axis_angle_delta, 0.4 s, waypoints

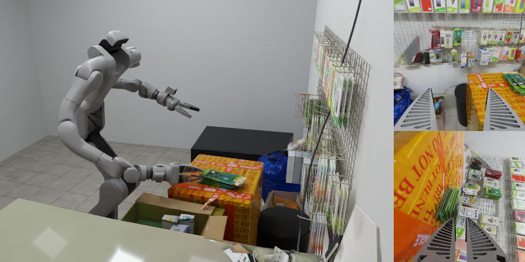R 538 -174 56, 82 56 -14, 3 20 98, 23. L 346 256 218, 94 -1 -34, -2 -100 -2, 119. Camera 1057 -1673 855, -32 88 -34, 94 34 0

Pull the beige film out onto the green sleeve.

right position: 0.1 0.2 0.2; rotation: 0.99 0.12 0.05 0.4; gripper: 0.0
